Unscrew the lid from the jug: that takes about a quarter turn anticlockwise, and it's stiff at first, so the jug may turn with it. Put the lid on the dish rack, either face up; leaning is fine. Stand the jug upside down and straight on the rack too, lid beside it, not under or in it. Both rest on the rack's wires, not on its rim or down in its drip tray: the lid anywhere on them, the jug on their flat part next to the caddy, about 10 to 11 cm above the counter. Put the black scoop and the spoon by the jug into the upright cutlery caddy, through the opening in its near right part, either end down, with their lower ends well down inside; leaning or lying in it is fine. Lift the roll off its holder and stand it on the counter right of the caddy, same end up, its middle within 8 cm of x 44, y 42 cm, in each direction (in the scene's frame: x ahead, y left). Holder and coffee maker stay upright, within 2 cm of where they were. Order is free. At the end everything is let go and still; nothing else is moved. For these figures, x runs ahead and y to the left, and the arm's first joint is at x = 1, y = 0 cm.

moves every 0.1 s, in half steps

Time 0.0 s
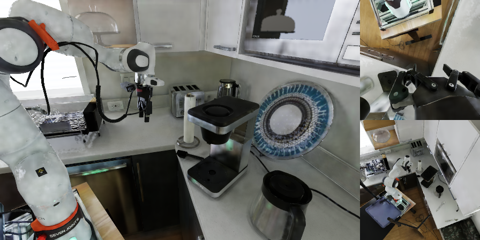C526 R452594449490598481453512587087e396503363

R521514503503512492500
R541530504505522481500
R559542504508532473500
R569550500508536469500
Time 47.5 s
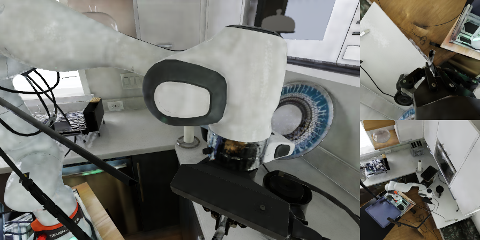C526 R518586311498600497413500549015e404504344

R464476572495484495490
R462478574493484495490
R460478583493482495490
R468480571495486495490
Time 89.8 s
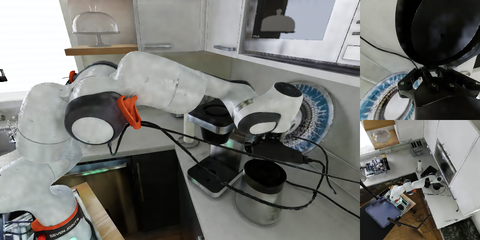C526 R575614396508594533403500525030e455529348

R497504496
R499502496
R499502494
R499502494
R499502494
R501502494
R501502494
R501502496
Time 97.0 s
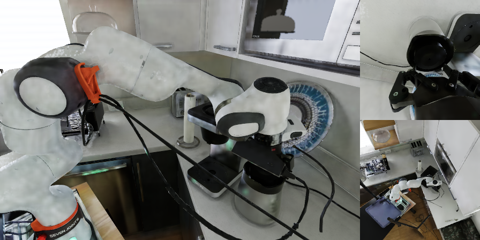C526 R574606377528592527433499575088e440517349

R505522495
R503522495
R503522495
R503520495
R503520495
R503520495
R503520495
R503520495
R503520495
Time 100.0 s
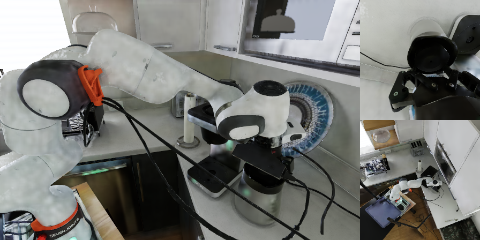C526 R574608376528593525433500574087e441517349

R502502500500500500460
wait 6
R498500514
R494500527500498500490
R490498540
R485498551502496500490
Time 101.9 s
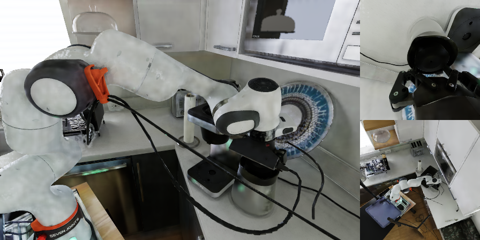C526 R573608385527593526430500572087e441517351

R467500523500480502490
R466500519500472502490
R466500517500466502490
R466502513503464504490
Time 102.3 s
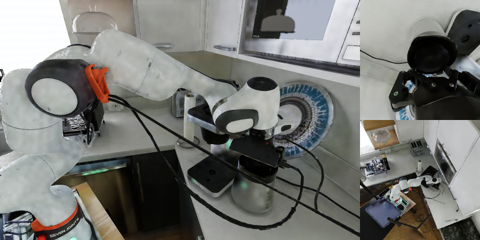C526 R573608388526593527424503565087e441517351

R467502509503466506490
R469502509505466505490
R469502511505472505490
R469502511505478507490
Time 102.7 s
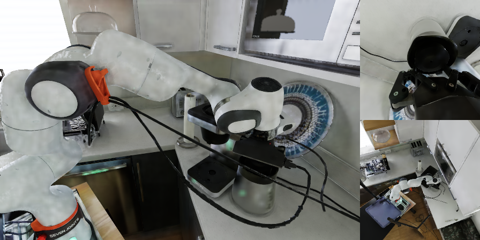C526 R572608387524593529419503558087e442518350

R469502513505482507490
R469502513505484507490
R469502513505484505490
R469502513505486505490
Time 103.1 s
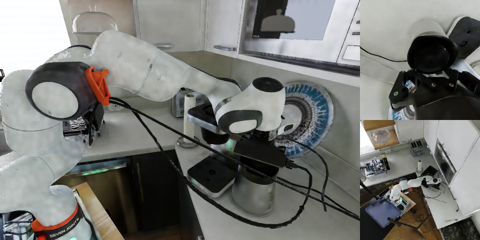C526 R572608387523593529418503557087e442518350

R469502513505486505490
R469502513505486505490
R469502513505486505490
R469502513505486505490
R469502513505486505490
R469502513505486505490
R469502513505486505490
R468502515505476505490
R464502515505466505490
R462502518505458507490
R462504518505454507490
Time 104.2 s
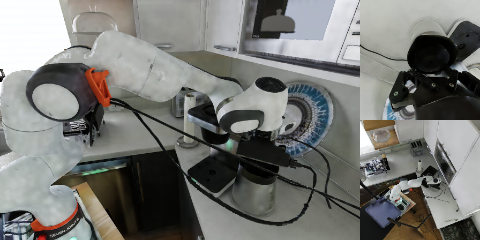C526 R572608387521593530414503551087e443518349

R462504518505454507490
R462502518505456507490
R464502517505466507490
R464502517505474507490
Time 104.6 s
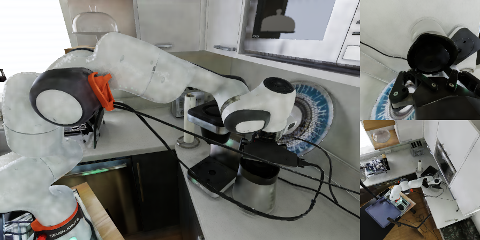C526 R571608387516593533407503537087e445520348

R466502517505480507490
R466502517505482507490
R466502517505484505490
R466502517505486505490
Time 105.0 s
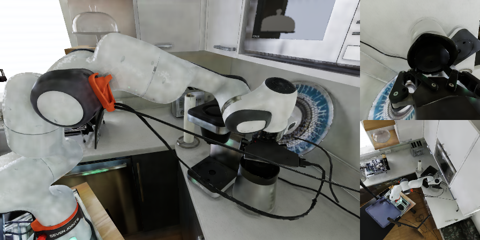C526 R571608388515593533407503535087e445520348

R466502517505486505490
R466502517505486505490
R466502517505486505490
R466502517505486505490
R466502517505486505490
R466502517505486507490
R466502517505486507490
R464502517505474507490
R460502518505462507490
R458502518505452507490
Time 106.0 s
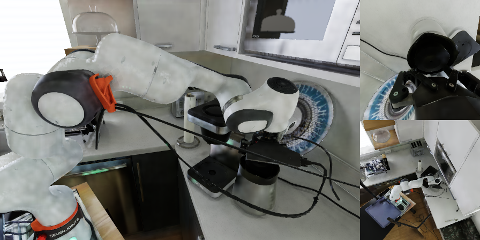C526 R570608388513593534404503529087e446521347

R458502518505448507490
R458502518505450507490
R460502516503454508490
R464502515503466508490
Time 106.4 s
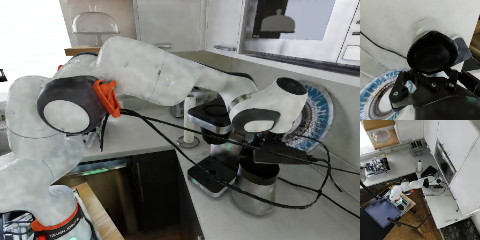C526 R569608388506593536401502512086e448523346

R466502515503476506490
R468502515505482505490
R468500515505484505490
R468500515505484505490
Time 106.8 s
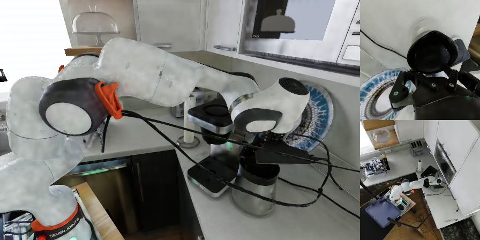C526 R569608388505593536400502509086e448523346

R468500515505484505490
R468500515503484506490
R468500515503486508490
R468500515503486508490
R468500515503486506490
R468500515503486506490
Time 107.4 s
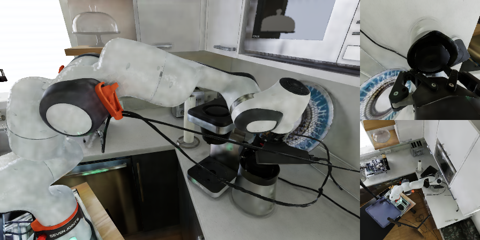C526 R569608388505593536400502508086e449523346

R468500515503486506490
R468500515503486506490
R473500512503482506490
R479500509503478506490
R483500507503476506490
R489498506503474506490
R490498503503476506490
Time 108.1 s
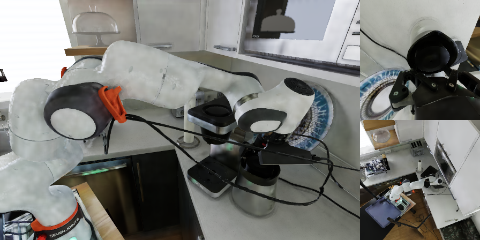C526 R569608388502593536400501503086e450525345

R488498504503470504490
R486498504504464501490
R485498506504462501490
R483498507505462503490
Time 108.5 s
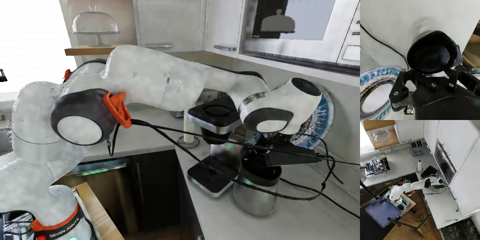C526 R569608387498593536400501491086e453527344

R483498509503470504490
R483498511503476504490
R483498511503482504490
R482498513503486504490
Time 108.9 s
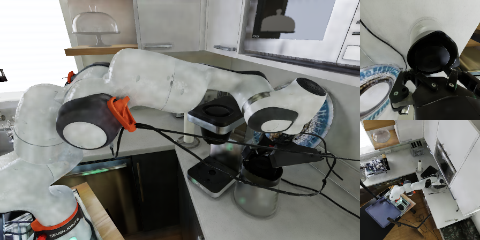C526 R569608387495593536401501485086e454529344

R482498513503488504490
R482498513503488504490
R482498513503488504490
R482498513503488504490
R482498513503488504490
R482498513503488504490
R482498513503488504490
R482498513503488504490
R482498513503490504490
R489492506503492504490
R493488497503494504490
R501482490503496504490
R505478481
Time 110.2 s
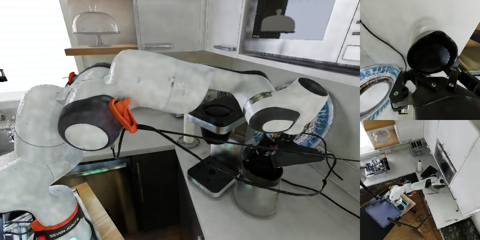C526 R569608386494593536401500484086e455530344

R504472469502498502490
R502466459
R493460451
R486454445
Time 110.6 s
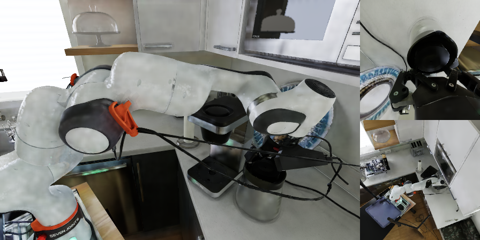C526 R570608382494593536401499485086e455531343

R477448441
R469444440
R455442440
R441440440
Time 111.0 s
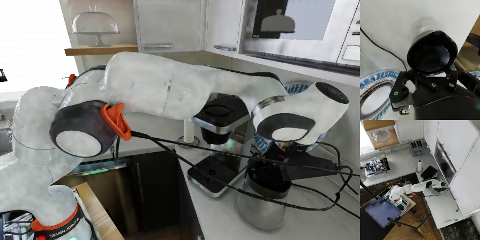C526 R569608374493593536401499485086e455531340

R427440442
R417440445
R410440448506496497490
R408440451506498497490
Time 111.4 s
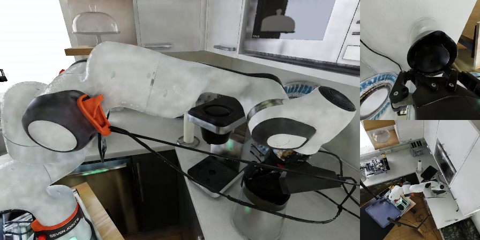C526 R561608363492593535401497485086e448525337

R413440456505498495490
R422440463503498493490
R433442473503498493490
R450442489505498491490
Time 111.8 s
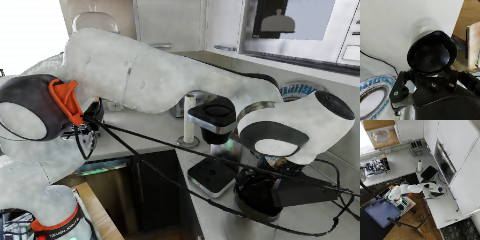C526 R553607356490593535401495485086e442520337

R459442494505498491490
R465442497505498491490
R469442496504498489490
R471442496506498489490
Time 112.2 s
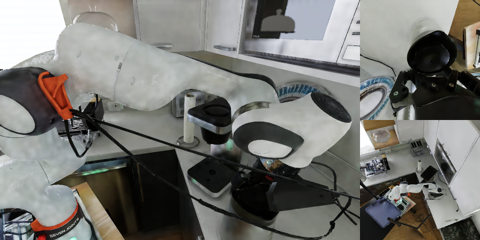C526 R549607353489593535401495484086e439518337

R473442496506498489490
R475442496506498489490
R475442498504498489490
R478442501504498489490
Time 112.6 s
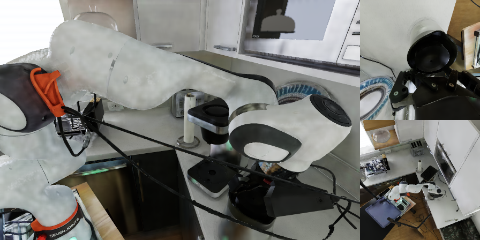C526 R547607351489593535401495484086e438517337

R483442507504500489490
R485442510504500489490
R490442512506498489490
R492442513506498489490
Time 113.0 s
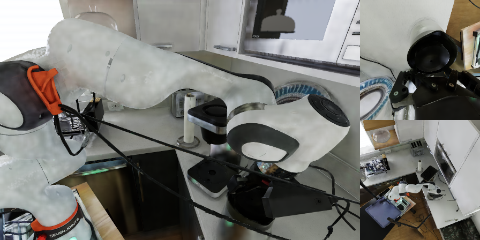C526 R546607350489593535401494484086e437516338

R492442513506498489490
R492442513506500489490
R492442513506500489490
R492442513506498489490
R492442513504498489490
R492442513504498489490
R492442513504498489490
R492442511504498489490
R492442513504498489490
R494444511504500489490
R495448509505500491490
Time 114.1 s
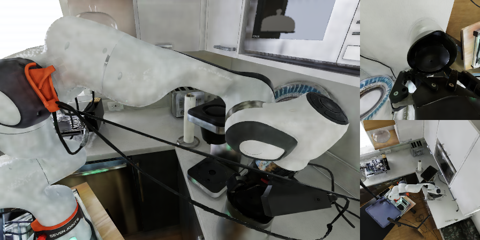C526 R545606350490593536401495484086e436516338

R495452509505500491490
R497452508503500492490
R497452508503500492490
R497452508503500492490
R497452508503500492490
R497452508503500492490
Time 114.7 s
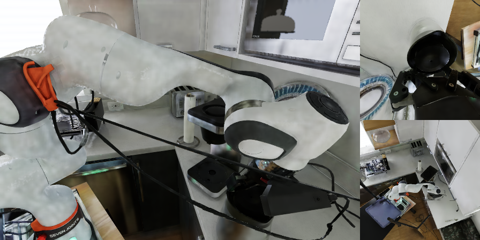C526 R545605350491593536401496484086e435515339

R497456508503498492490
R495468507501498494490
R495482505
R495496505
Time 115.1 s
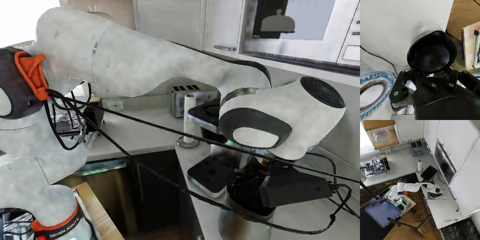C526 R545600351494593536401500484086e432513341

R498500502
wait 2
R504498501
R505498503
R505498503
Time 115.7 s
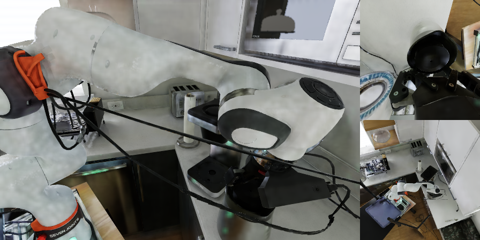C526 R544600351493593536401499484086e432513341

R505498503
R504500501
R504500501
hold
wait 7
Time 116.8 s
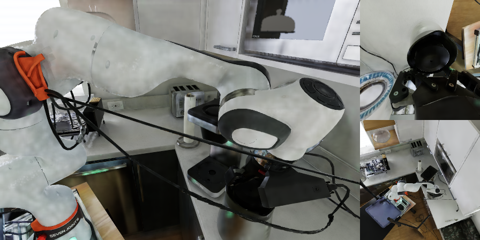C526 R544600351493593537401500483086e432513341

hold
hold
hold
hold
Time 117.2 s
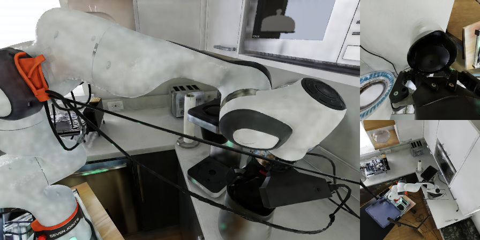C526 R545600351494593537401500483086e432513340

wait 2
R496502499e500500502
R494504499e501500506
R490510499499500504490e502498512
R486516500e503498520
R480520501497498507490e504496528
R476518501495498507490e501494534
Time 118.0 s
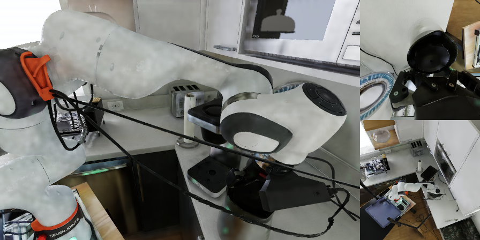C526 R545602351492593537401498484086e434514342

R472514500495498507490e496492541
R467504499495498505490e488488544
R465494497494500503490e480484545
R461482496e470480545
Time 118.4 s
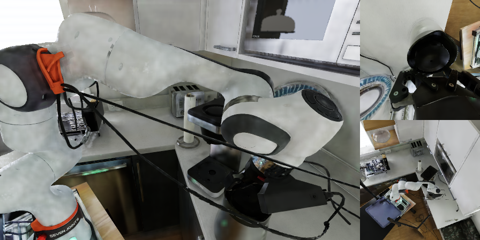C526 R543605351489593535402495483086e435514347

R459474496e464478542
R457468496498500498490e457476539
R457466496501500496490e454476533
R457466498e453476525
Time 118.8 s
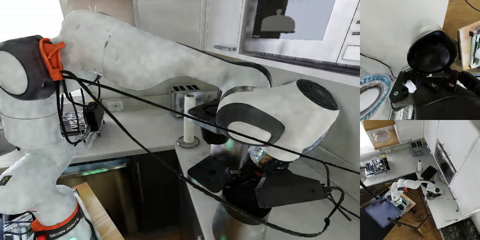C526 R542602350490594534402496483086e434512352

R457466498505502495490e452476519
R460470500505502495490e453478513
R464474499505502495490e457480508
R466478501506502497490e462482504
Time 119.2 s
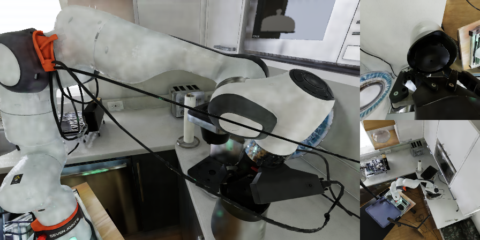C526 R539597350493594535401499483086e430511355

R468484503506500497490e468486501
R472490502e471488498
R474494502
R476496501
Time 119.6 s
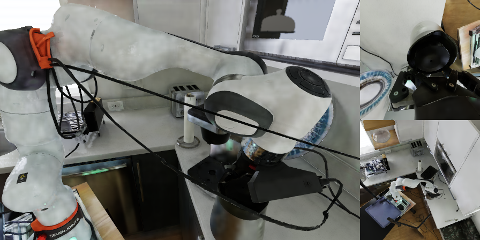C526 R538596350493593535402500483086e429510356

R478496501
R480494501
R480494503
R480492503
R480494501
R480494501
R480494501
R480494501
R480494501
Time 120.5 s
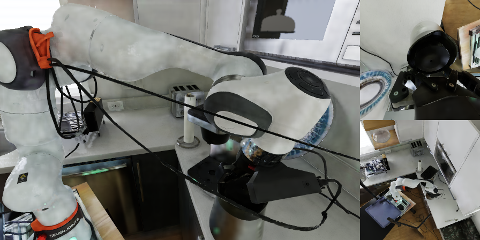C526 R537596350493593536402500483086e428510356

R482492501
R486494502
R492496501
hold
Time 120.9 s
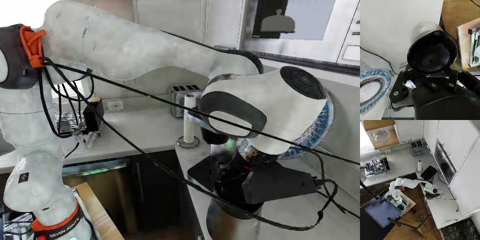C526 R535595350494593537401500483086e426509355

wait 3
R504500497
R504500497
R504500497
R504500497
R504500497
R504500497
R477500511
R451500525
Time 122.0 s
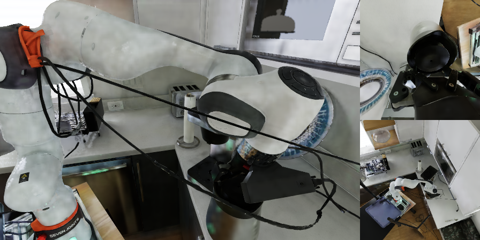C526 R535595351494593537401501483086e424508355

R440500531
R421498538
R411496543
R419496540
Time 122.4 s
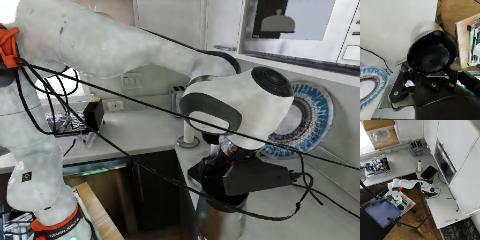C526 R527596355493592538402500482086e417506352

R416494547498502500490
R416494551
R420496550
R419496556
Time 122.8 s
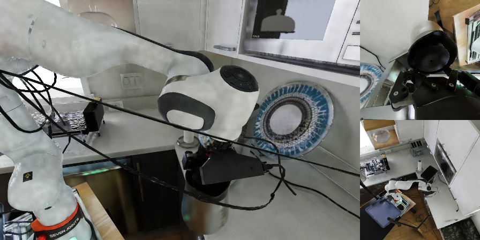C526 R515596364493592538402500481086e404504346

R422496560496502499490
R420496564
R442494547
R444494547
